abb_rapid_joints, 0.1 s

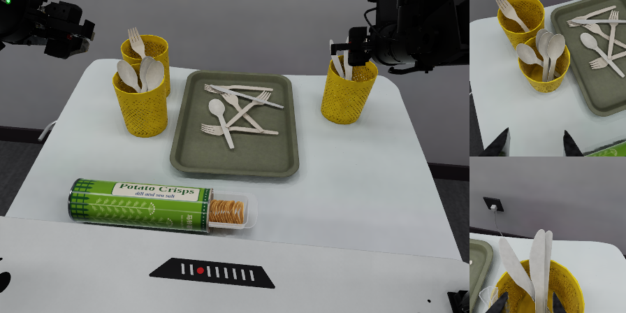R joints 11 95 43 20 1 0, 440 -229 156, 82 14 -55, 17 -99 0, 29. L joints -19 51 44 -37 -1 0, 263 209 246, 64 -23 -73, -34 -94 0, 35. Camera -166 -13 507, 68 0 -73, 4 -100 3
T_ROB_R: MoveAbsJ [10.6,94.8,43.4,19.8,0.8,-0.4], vmax, fine, tool0;
T_ROB_R: g_MoveTo 29.4;
T_ROB_L: MoveAbsJ [-18.7,51.1,44.1,-37.3,-0.8,-0.2], vmax, fine, tool0;
T_ROB_L: g_MoveTo 34.9;

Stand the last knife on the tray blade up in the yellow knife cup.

T_ROB_R: MoveAbsJ [11.7,89.4,46.0,7.0,1.2,-1.6], vmax, fine, tool0;
T_ROB_R: g_MoveTo 30.5;
T_ROB_L: g_MoveTo 35.8;
